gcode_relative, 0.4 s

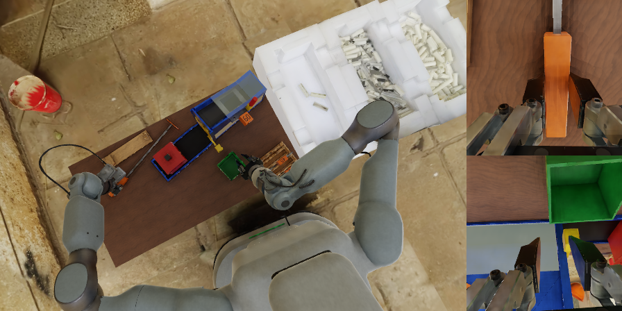R 353 -9 306, 57 21 -80, -35 94 0, 29. L 454 499 184, 2 -3 -100, -89 -45 0, 20. Camera 275 58 1493, 8 -4 -100, -38 -92 0

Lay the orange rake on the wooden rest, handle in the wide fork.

T1 G91 G1 X0.0 Y0.0 Z0.0 A0.0 B0.0 C0.0 S29.5
T2 G91 G1 X0.3 Y-0.8 Z11.4 A0.2 B0.4 C-0.1 S0.0
